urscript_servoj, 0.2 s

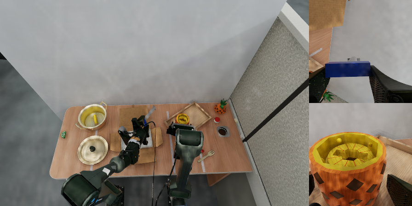R joints -9 112 -17 3 -67 -1, 364 -213 45, 91 -16 -38, -17 -99 0, 99. L joints -39 73 -22 -36 -34 -89, 313 2 186, 92 -28 -29, 37 30 88, 56. Camera -122 -37 1001, 56 -2 -83, -3 -100 0
servoj([-0.1631, 1.9552, -0.3026, 0.0579, -1.1639, -0.0193]) # right
rq_move(3) # right
servoj([-0.6880, 1.2745, -0.3833, -0.6249, -0.5940, -1.5574]) # left
rq_move(112) # left

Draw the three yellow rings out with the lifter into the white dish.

servoj([-0.1644, 1.9755, -0.3426, 0.0596, -1.1458, -0.0199]) # right
rq_move(1) # right
rq_move(152) # left
